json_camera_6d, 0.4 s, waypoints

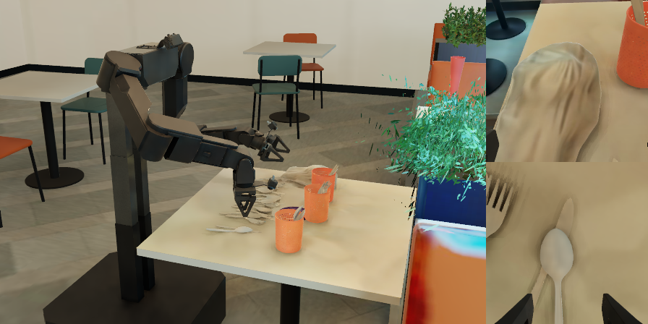R 5 155 1765, 1 94 35, 9 35 -93, 46. L 162 -29 2166, 88 45 -13, -31 35 -88, 99. Camera 833, 0 -94 -34
{"right": {"position": [0.005, 0.155, 1.765], "rotation": [0.996, -0.043, 0.075, 0.085, 0.351, -0.932], "gripper": 0.046}, "left": {"position": [0.162, -0.029, 2.166], "rotation": [0.354, -0.821, -0.448, -0.309, 0.349, -0.885], "gripper": 0.099}}

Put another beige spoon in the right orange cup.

{"right": {"position": [0.002, 0.207, 1.796], "rotation": [0.996, -0.031, 0.088, 0.094, 0.341, -0.935], "gripper": 0.045}, "left": {"position": [0.162, -0.029, 2.166], "rotation": [0.354, -0.821, -0.448, -0.309, 0.349, -0.885], "gripper": 0.099}}
